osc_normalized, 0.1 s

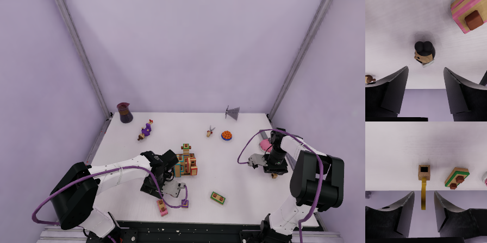R 285 -446 67, -1 -13 -99, 100 -4 0, 36. L 208 177 65, 8 5 -100, -94 33 -6, 65. Camera -126 16 825, 70 2 -71, 2 -100 -1

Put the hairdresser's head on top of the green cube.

[0.000, 0.004, -0.006, 0.010, 0.000, 0.000, 0.17, 0.000, 0.000, 0.000, 0.000, 0.000, 0.000, -0.52]
